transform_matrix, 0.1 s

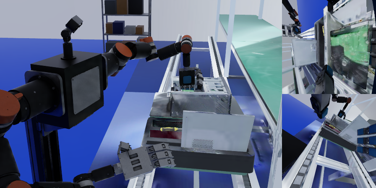R 483 -95 223, -32 72 -62, -95 -25 20, 122, tips -101 -39 148, -152 -185 137, -123 -203 134, -93 -219 133. L 506 701 253, 42 -84 -35, -51 10 -86, 55, tips -102 61 138, -109 130 141, -80 143 138, -50 154 133. Base. Head 26 43. Camera 961 -1178 935, -38 86 -34, 91 41 0
right matrix: 0.007 -0.948 -0.320 0.483 -0.652 -0.247 0.717 -0.095 -0.758 0.203 -0.619 0.223; gripper: 0.122; thumb: -0.101 -0.039 0.148; index: -0.152 -0.185 0.137; middle: -0.123 -0.203 0.134; ring: -0.093 -0.219 0.133
left matrix: -0.753 -0.507 0.419 0.506 -0.535 0.102 -0.839 0.701 0.383 -0.856 -0.348 0.253; gripper: 0.055; thumb: -0.102 0.061 0.138; index: -0.109 0.130 0.141; middle: -0.080 0.143 0.138; ring: -0.050 0.154 0.133
base: 0.000 0.000 0.000
head: 0.449 0.749

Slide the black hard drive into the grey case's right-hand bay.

right matrix: 0.007 -0.947 -0.321 0.483 -0.651 -0.248 0.717 -0.095 -0.759 0.204 -0.619 0.223; gripper: 0.125; thumb: -0.101 -0.040 0.148; middle: -0.123 -0.202 0.134
left matrix: -0.754 -0.507 0.418 0.507 -0.534 0.102 -0.839 0.701 0.383 -0.856 -0.348 0.252; gripper: 0.054; thumb: -0.101 0.061 0.138; index: -0.108 0.129 0.141; middle: -0.079 0.142 0.138
base: 0.000 0.000 -0.001
head: 0.448 0.747
